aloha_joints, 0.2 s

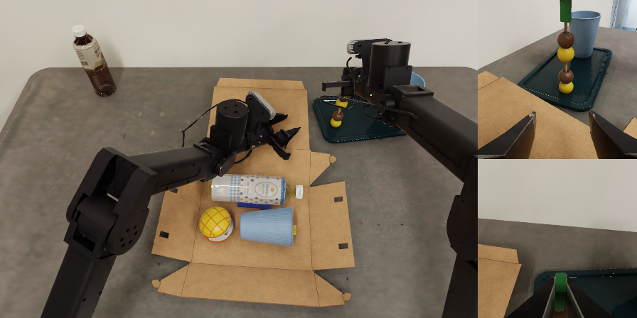R joints 6 119 96 -5 0 0, 611 -244 175, 85 8 -52, 10 -100 0, 8. L joints -32 141 99 27 24 8, 533 -108 99, 53 -81 -26, -84 -55 0, 43. Camera 1 -4 718, 57 2 -82, 1 -100 -1
[-0.554, 2.461, 1.729, 0.474, 0.415, 0.133, 0.49, 0.097, 2.083, 1.677, -0.093, -0.005, -0.006, 0.09]

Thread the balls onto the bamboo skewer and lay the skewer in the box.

[-0.554, 2.461, 1.729, 0.474, 0.415, 0.133, 0.49, 0.098, 2.096, 1.675, -0.103, -0.005, -0.004, 0.00]
